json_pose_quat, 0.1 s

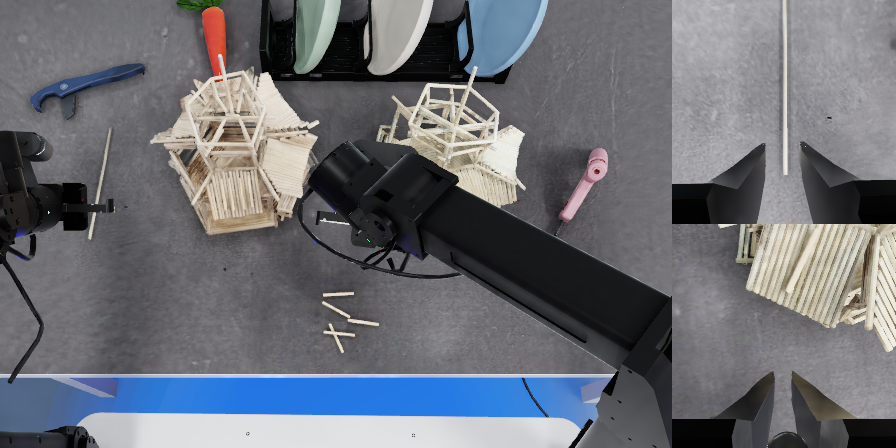R 300 -71 125, 35 -10 -93, -15 -99 5, 11. L 349 364 85, 48 -1 -87, -1 -100 0, 21. Camera -3 10 848, 39 -2 -92, 0 -100 2
{"right": {"position": [0.300, -0.071, 0.125], "rotation": [0.040, 0.980, -0.071, 0.183], "gripper": 0.011}, "left": {"position": [0.349, 0.364, 0.085], "rotation": [0.002, 0.968, -0.002, 0.250], "gripper": 0.021}}

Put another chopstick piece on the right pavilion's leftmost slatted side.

{"right": {"position": [0.288, -0.055, 0.111], "rotation": [0.005, 0.975, 0.148, 0.168], "gripper": 0.015}, "left": {"rotation": [0.003, 0.968, -0.003, 0.250], "gripper": 0.022}}
